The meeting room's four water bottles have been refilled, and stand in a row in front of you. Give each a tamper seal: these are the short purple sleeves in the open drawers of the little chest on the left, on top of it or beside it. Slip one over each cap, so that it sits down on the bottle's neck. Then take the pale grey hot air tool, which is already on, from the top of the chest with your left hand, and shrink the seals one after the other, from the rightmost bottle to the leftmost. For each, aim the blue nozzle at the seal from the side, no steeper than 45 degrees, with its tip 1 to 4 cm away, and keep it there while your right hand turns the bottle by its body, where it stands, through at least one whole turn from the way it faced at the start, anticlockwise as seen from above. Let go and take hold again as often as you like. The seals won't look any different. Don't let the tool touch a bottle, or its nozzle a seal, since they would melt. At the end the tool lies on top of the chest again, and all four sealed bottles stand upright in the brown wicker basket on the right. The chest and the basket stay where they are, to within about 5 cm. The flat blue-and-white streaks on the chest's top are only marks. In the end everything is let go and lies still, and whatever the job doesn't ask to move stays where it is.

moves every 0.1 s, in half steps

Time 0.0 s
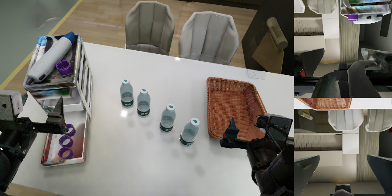C553 R574611309515525596401498516084 L443593313508510599400498508084

L494518503488498501500
L491536507476494501500
L485566512456492501492
L477582513446488500492
L473592511442488500490
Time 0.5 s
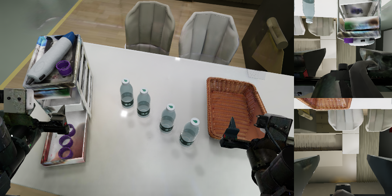C553 R574611309515525596401498516084 L439608314502542591400499503076

L475592511443488498494
L479592508445488498492
L479590508447490498495
L477590507449490495495
L479592506451490495500
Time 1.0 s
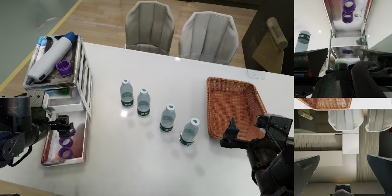C553 R574611309515525596401498516084 L434632315496579561400499493066

L483596508453490493500
L481600510453490493500
L483598512459490494500
L485596510463492494500
L490572503477496496500
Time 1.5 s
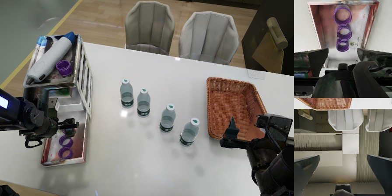C553 R574611309515525596401498516084 L429655317496595529401500486065

L498548496490498497500
L502524496
L502510498
L502504498
L502504496
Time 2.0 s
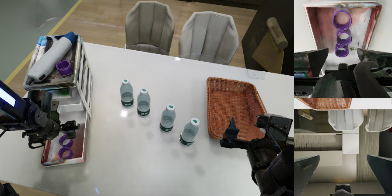C553 R574611309515525596401498516084 L429659317496596527401500485065

L502504496
L502504496
L502504496
L500504498
hold
hold
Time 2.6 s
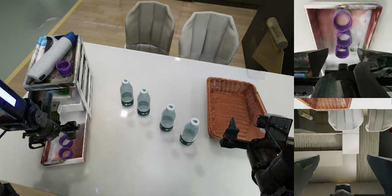C553 R574611309515525596401498516084 L429660316496596527401501485065

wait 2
L500518504502500502500
L499536508504500502500
L497548508
L499552506
L500542502
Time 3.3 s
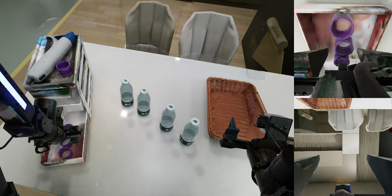C553 R574611309515525596401498516084 L429669317496596527401501485065

L500528500500500502500
L500512500500500500481
L500504496498500500481
L500502496498500500473
L502502496498500500482
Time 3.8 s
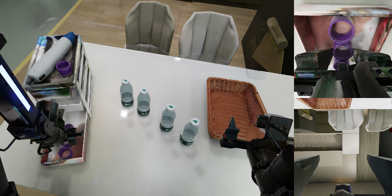C553 R574611309515525596401498516084 L429672317496596527401501485043

L503484492496502500487
L503466488494502501487
L519430486502516500487
L534404482508532501490
L578416492506546501490
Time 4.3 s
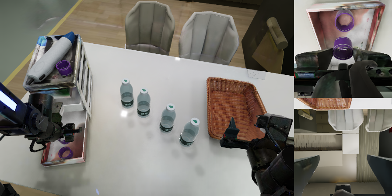C553 R574611309515525596401498516084 L434657316499595532400501496043

L612438498498550500490
L633456498492548501490
L631458502494544503490
L629464504492540505490
L627464506492540505490
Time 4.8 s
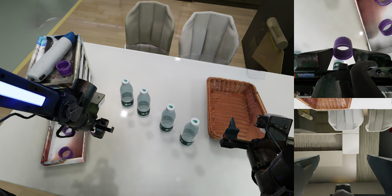C553 R574611309515525596401498516084 L466646319511596527406501535043

L627466506492540505490
L625468503493540507490
L625468503493540507490
L625466503495542507490
L625466501495542507490
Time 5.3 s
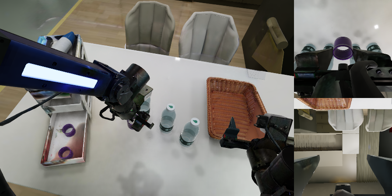C553 R574611309515525596401498516084 L498637322517597519423501563043

L627466498495544507490
L626466494497546506490
L626464492496548504490
L625462488498548502490
L625462486498550500490
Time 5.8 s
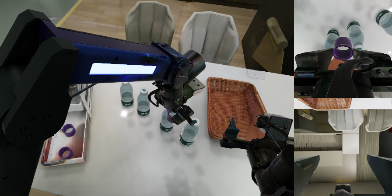C553 R574611309515525596401498516084 L531628323522597512450501587043

L613476486500544500490
L599490489502536498490
L551512492500522500490
L515526494498510502490
L500520496
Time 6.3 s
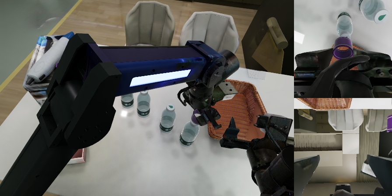C553 R574611309515525596401498516084 L547627321526596508468501595043

L498510500
L500506500
L500504498
L500504498
L500504498
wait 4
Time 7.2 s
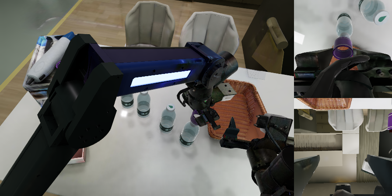C553 R574611309515525596401498516084 L547628321525596508468501595043

hold
L500510504
L499518508
L499528506
L500532504500500498490
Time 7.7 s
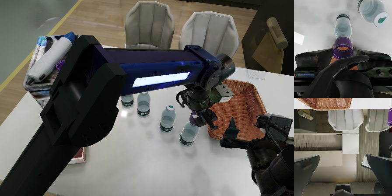C553 R574611309515525596401498516084 L547631322525596508468500595043

L502536500
L502540500
L502534500
L502526500
L502510498500500500518
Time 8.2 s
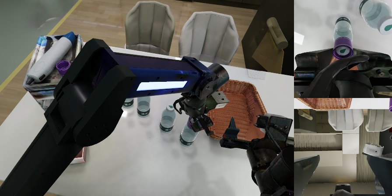C553 R574611309515525596401498516084 L547638322526596508468500595044

L502502496500500500518
L500500496498500500513
L500500498
L494480497
L487462495
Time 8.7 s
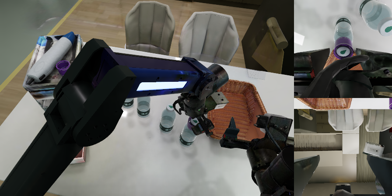C553 R574611309515525596401498516084 L546637321525596508469501595059

L447460492498484504500
L408470490497468508500
L377500493495454513500
L369518498495448513500
L367528496495448511500
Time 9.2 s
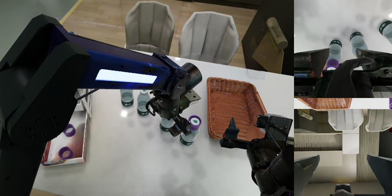C553 R574611309515525596401498516084 L521636318515599508445501583059

L369526496497450508500
L371524496499454506500
L371524496498456504500
L369524494498456504500
L367524494500458504500
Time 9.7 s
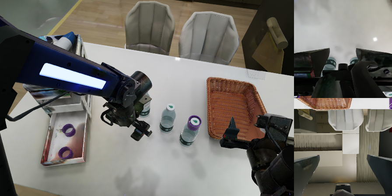C553 R574611309515525596401498516084 L488644315506600507419501558059

L368524492502456502500
L368522490502454500500
L368522488504450500500
L370524484506448499500
L371524480508444499500
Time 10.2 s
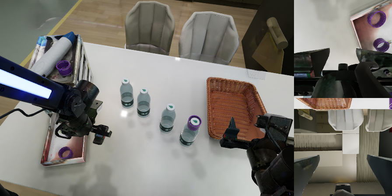C553 R574611309515525596401498516084 L456650310502600509403500523059

L369522478510440499500
L379526479510444499500
L391532482510450499500
L440534488506472499500
L479534492500490500500
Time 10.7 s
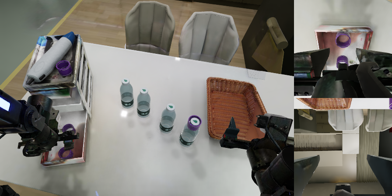C553 R574611309515525596401498516084 L432658304498599513401500484059

L500518500
L500506502
hold
hold
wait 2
L498516504504500502500
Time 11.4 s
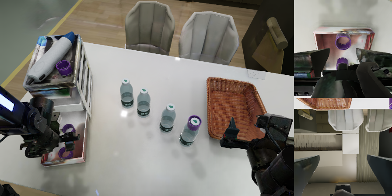C553 R574611309515525596401498516084 L432660304498599513401500484059

L497534510506500501500
L497548510
L497552512
L499540508
L498526502
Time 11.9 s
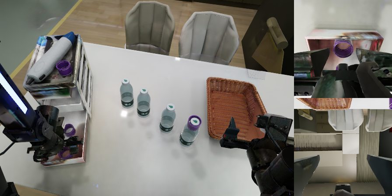C553 R574611309515525596401498516084 L432670306498599515401500484059

L499514494498500500487
L501508488496500500487
L501504490496500500475
L499504492498500500482
L500484486496500500487
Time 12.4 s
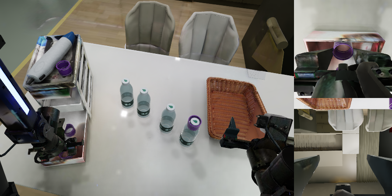C553 R574611309515525596401498516084 L432671305498599514401500484043

L502466480492500499487
L529436493492498501487
L557420508492496501490
L585418525496496500490
L594424530494494503490
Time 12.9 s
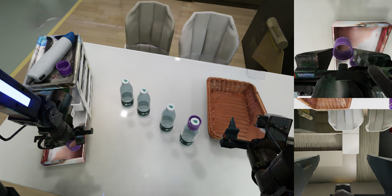C553 R574611309515525596401498516084 L445655310499599513401501487043

L602432531494494505490
L606434533496494504490
L608438529496496504490
L610442528498496504490
L611448524497496506490
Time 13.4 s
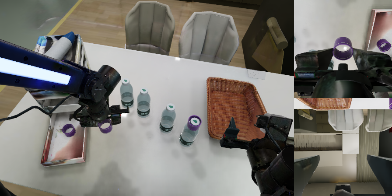C553 R574611309515525596401498516084 L474640320500599513401502488043

L611452524497496506490
L611454526497498506490
L611456526497498506490
L612460528499498506490
L610464530499498508490
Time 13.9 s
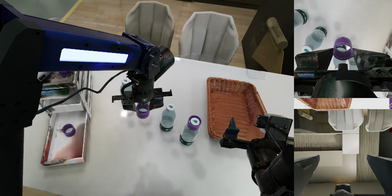C553 R574611309515525596401498516084 L505629328501599513401502490043

L600470531499498508490
L592474528499498508490
L575490526501498506490
L563504525501500506490
L528520515
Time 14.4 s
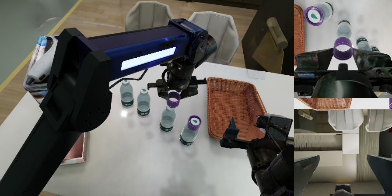C553 R574611309515525596401498516084 L528625335501599513400502491043

L498528504501498506490
L488520501501498506490
L492508505
L497500506
L495500507
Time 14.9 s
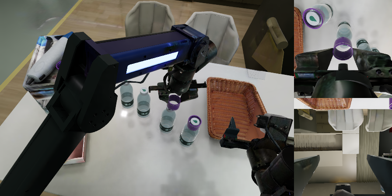C553 R574611309515525596401498516084 L528628335500599512400501492043

L494502505
L492502505
L492502505
L492502505
L492502505
L492502505
L494502503
L494502503
L494502503
L493510509
L490518515502500504490
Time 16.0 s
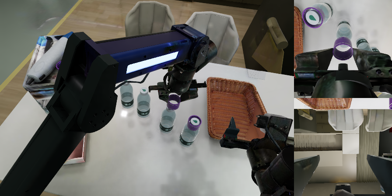C553 R574611309515525596401498516084 L528628335500599513400501492043

L492530515
L491536513
L493542507
L494548505
L496542502
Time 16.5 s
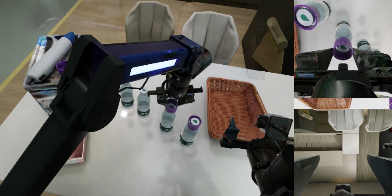C553 R574611309515525596401498516084 L527636336499599513400500492043

L494534503
L498516500502500502518
L502506498500498502518
L502502500500498502513
hold
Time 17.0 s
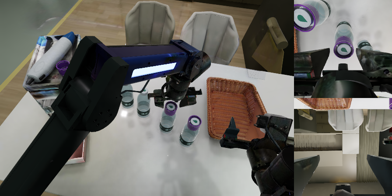C553 R574611309515525596401498516084 L528638337500599514400501492059

L493488493
L492470485498498504500
L461442494498482502500
L435422509500466502500
L403426531500452502500
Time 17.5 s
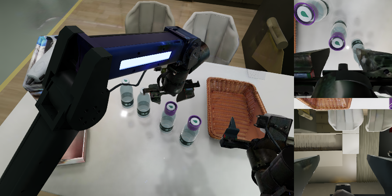C553 R574611309515525596401498516084 L521627336498599513402501480059

L378442545498444502500
L370452544498442504500
L372450540501444506500
L373448534503448506500
L370450530503450508500
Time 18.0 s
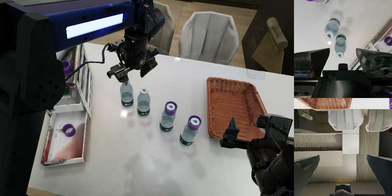C553 R574611309515525596401498516084 L492615347492599511421500439059

L370450528503450508500
L370450526503450510500
L366450525503446512500
L365452521503444512500
L363456515503440512505
